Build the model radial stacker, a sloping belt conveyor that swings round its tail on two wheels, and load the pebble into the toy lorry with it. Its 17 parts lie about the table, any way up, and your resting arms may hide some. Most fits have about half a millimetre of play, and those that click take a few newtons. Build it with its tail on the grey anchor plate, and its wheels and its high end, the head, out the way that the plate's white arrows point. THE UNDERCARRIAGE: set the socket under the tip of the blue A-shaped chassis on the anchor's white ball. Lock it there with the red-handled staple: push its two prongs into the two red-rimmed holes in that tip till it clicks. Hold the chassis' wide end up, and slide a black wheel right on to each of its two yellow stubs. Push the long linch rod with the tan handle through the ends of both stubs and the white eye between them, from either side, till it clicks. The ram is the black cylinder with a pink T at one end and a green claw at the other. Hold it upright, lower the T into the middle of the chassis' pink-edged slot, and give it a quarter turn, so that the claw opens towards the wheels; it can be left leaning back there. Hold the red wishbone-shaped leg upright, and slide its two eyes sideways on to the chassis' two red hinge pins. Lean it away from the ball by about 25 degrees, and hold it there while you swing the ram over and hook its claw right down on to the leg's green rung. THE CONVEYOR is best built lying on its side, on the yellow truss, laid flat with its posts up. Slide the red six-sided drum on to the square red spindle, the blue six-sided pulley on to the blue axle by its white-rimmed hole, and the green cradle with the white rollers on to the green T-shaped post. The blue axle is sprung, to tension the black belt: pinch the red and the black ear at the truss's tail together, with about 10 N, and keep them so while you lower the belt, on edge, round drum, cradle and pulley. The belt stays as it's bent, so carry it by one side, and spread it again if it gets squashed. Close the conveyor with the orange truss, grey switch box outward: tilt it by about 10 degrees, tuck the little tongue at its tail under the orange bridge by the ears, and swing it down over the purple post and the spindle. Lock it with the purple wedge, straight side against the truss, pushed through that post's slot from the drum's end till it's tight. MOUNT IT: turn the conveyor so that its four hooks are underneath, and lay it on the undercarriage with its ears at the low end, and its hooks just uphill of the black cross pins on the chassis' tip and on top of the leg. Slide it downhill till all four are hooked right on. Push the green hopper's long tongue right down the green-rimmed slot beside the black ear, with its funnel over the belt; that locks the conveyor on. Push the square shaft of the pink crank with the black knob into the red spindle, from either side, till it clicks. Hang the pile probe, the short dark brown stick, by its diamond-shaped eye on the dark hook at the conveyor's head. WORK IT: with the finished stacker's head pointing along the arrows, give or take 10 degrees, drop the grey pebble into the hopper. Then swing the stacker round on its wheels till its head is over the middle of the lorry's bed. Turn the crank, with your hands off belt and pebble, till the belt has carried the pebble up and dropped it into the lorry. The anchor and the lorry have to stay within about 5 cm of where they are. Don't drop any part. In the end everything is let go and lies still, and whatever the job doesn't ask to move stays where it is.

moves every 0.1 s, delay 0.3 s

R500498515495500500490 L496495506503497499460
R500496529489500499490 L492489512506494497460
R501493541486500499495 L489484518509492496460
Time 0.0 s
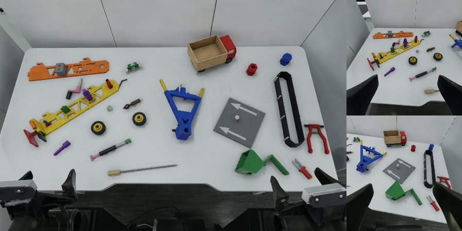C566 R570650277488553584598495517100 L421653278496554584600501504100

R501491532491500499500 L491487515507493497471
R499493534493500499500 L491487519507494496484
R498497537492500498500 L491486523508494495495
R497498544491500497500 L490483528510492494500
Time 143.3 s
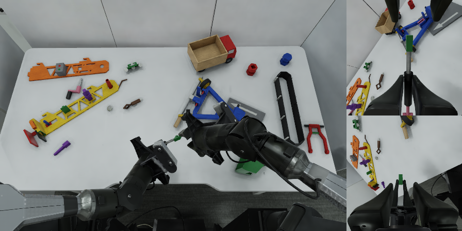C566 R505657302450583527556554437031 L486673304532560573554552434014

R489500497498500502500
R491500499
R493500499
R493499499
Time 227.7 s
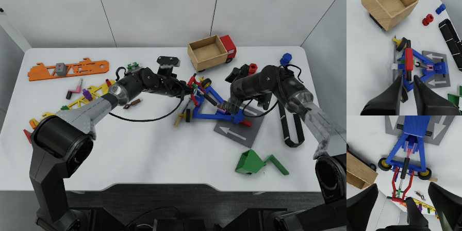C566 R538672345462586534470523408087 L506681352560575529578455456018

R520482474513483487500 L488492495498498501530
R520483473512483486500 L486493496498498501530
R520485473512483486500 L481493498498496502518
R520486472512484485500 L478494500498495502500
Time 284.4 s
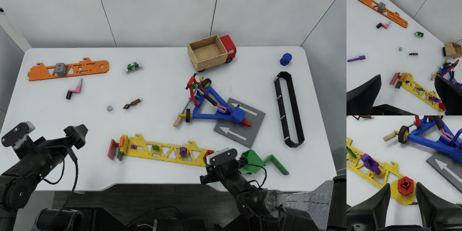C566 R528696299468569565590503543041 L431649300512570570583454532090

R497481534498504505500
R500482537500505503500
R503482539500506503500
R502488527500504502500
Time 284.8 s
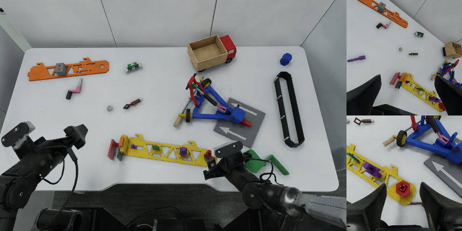C566 R529691302466571561591509540054 L431649300512570570583454532090

R505491526500503501500
R508492530500504500500
R511490537500506500500
R507493526500503500500
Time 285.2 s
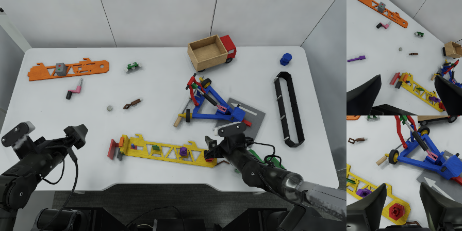C566 R531685314468569565594513533054 L431649300512570570583454532090

R510494525500503500500
R513495528499504500500
R517493534500506500500
R511495524500504500500
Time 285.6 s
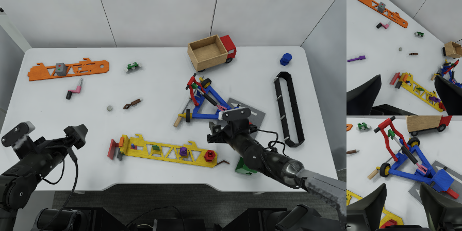C566 R534682324472568567595512527054 L431649300512570570583454532090

R513495524500503500500
R517495527499503500500
R521494533500505500500
R514496523500503500500
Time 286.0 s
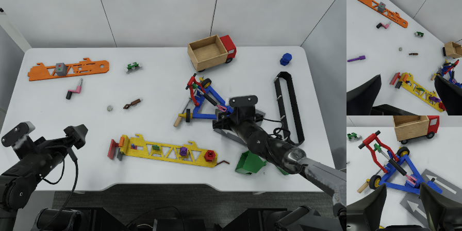C566 R540680334476567570597513521054 L431649300512570570583454532090

R516497523500503500500
R520497525499504500500
R525496531499505500500
R517497522499503500500
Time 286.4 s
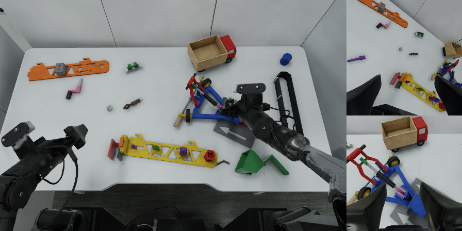C566 R546678343480567572598512516054 L431649300512570570583454532090

R519498521500502499500
R523498522500502498500
R529498528500504499500
R520498520
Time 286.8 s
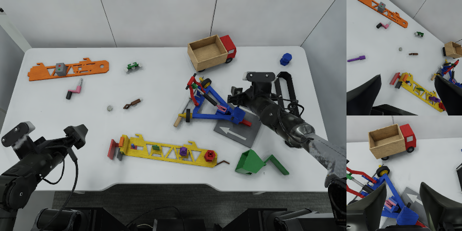C566 R554676351484566573599512510054 L431649300512570570583454532090

R521499519499503500500
R525500521499502499500
R532500525499503499500
R523501518
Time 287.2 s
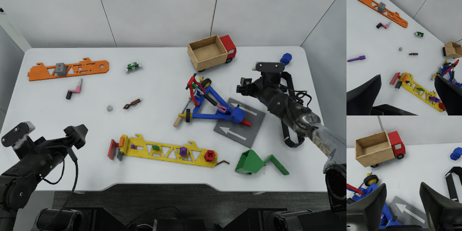C566 R562675358489566574599510506054 L431649300512570570583454532090

R523502517500502499500
R527502519500502500500
R532502523500503500500
R524501516
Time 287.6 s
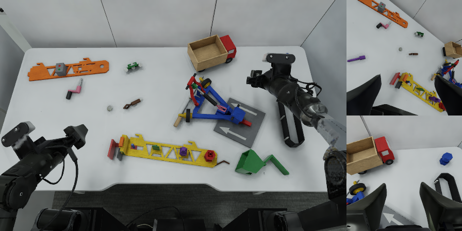C566 R571675365493567574600508502054 L431649300512570570583454532090

R523503516500502501500
R526505518499502500500
R532506522
R536508523499502500500
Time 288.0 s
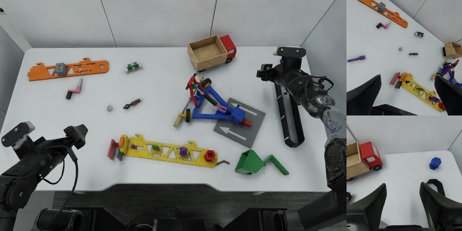C566 R581675371497567575600506498054 L431649300512570570583454532090

R535511523499501499500
R534512523498500499500
R532516523498499499500
R530519522497498499500
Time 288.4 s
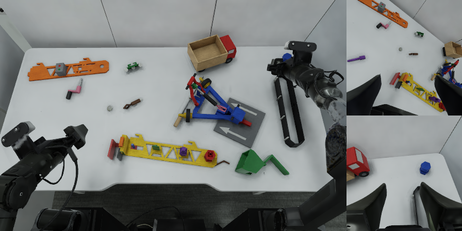C566 R592678378500567574600506495054 L431649300512570570583454532090

R526520521497498499500
R517516515498498499500
R510515513498497500500
R505515512498497500500
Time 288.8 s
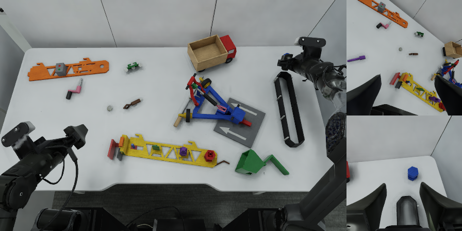C566 R604683385502568573600504494054 L431649300512570570583454532090

R503515512498497500500
R503514509498497500500
R502511508499497500500
R502508507
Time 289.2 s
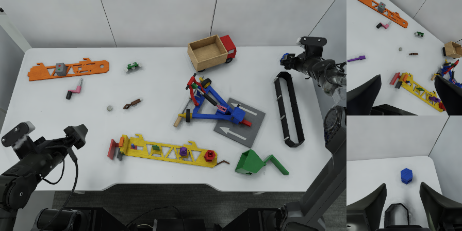C566 R608689389501570572600502496054 L431649300512570570583454532090

R501507506
R501506506499498501500
R501506506
R501506506
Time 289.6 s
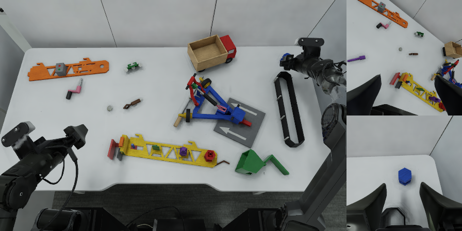C566 R609693392501571571600501498054 L431649300512570570583454532090

R500504504
R499502502
hold
hold
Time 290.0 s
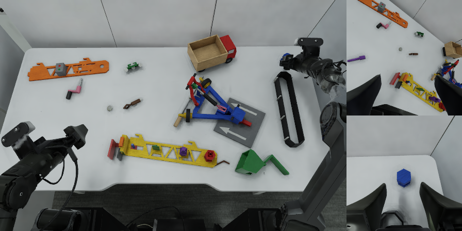C566 R610695393500571570600501499054 L431649300512570570583454532090

hold
hold
hold
hold
hold
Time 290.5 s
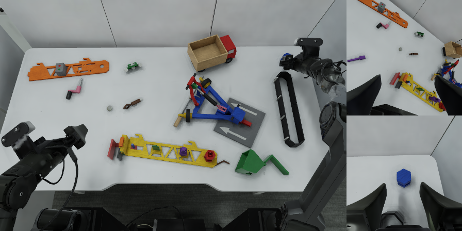C566 R610695394499571570600501499054 L431649300512570570583454532090

hold
R501506507
R501511513
R501511512
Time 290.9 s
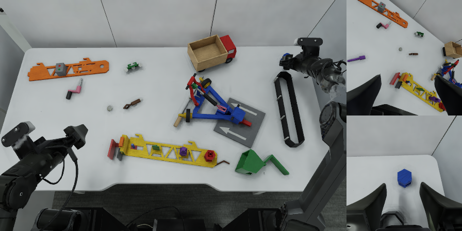C566 R610695394499571570600502500054 L431649300512570570583454532090

R499512511
R499510510
R499509510
R498507508
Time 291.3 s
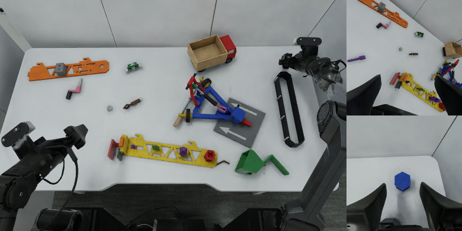C566 R611699397499571570600502499054 L431649300512570570583454532090

R497506507
R496505507
R495505508
R495504506
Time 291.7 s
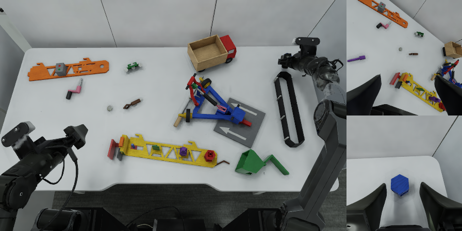C566 R612702399499571570600502498054 L431649300512570570583454532090

R494503505
R495503505
R495502504500498499484
R495500503500498499484
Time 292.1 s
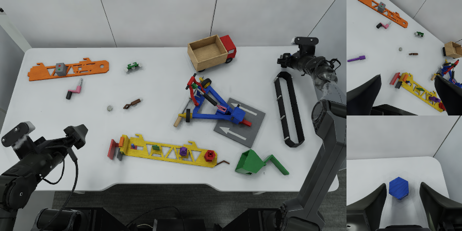C566 R612704401500572570600502498054 L431649300512570570583454532090

R495500501500498499492
R495499501
R495499501
R495499501
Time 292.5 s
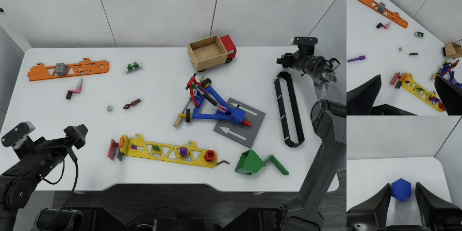C566 R612704402499572570600503499039 L431649300512570570583454532090

R496500501500499499461
R497499501500499499461
R499499500500500500470
R500500500500500500470
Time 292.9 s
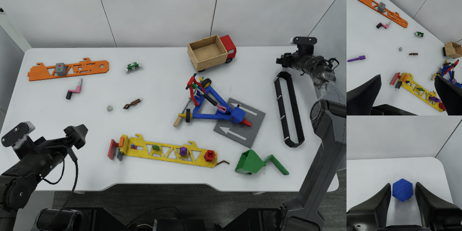C566 R611704402499572570600502499035 L431649300512570570583454532090

R500500500500500500470
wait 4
R500486500
R500473500
R493459492500499500490
R488447485501497500490
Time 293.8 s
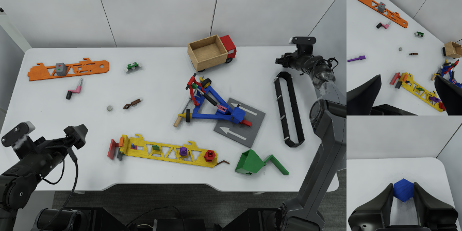C566 R611704402499572570600502500031 L431649300512570570583454532090

R476444476502494499490
R466450470501491499490
R462463471500489499490
R461472475500490500490
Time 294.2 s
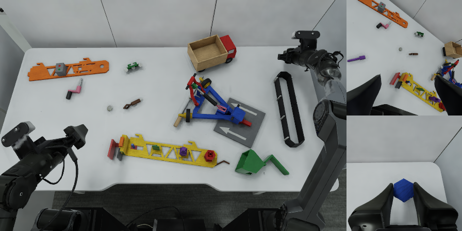C566 R608693399497572569600501502031 L431649300512570570583454532090

R462477478500491500490
R462480479500491500490
R461481479500490501490
R461482480500490501490
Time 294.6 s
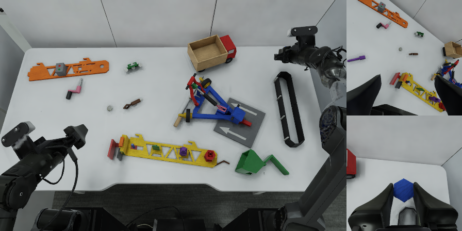C566 R597681391491572568599499514031 L431649300512570570583454532090

R474487486500493501490
R473488486500493501490
R470489483500492501490
R463488480500490501490
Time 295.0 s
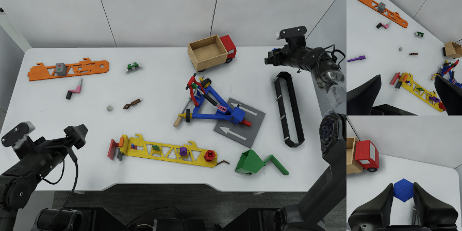C566 R584676385484573566597499525031 L431649300512570570583454532090

R472490485500493501490
R472490485500493501490
R469491483500492501490
R463491479500489501490
